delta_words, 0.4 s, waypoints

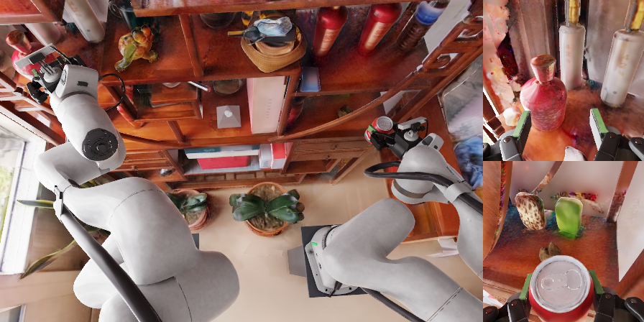R 476 974 466, -32 45 84, 93 -1 36, 67. L -492 637 477, -61 26 75, 78 1 63, 75. Camera 1122, -1 95 32, 100 1 0

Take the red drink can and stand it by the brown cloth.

R left 11 down 49 away 58 cw 10 tipleft 1 close 40 L left 45 up 2 away 29 tipaway 3 ccw 15 tipleft 2 open 1
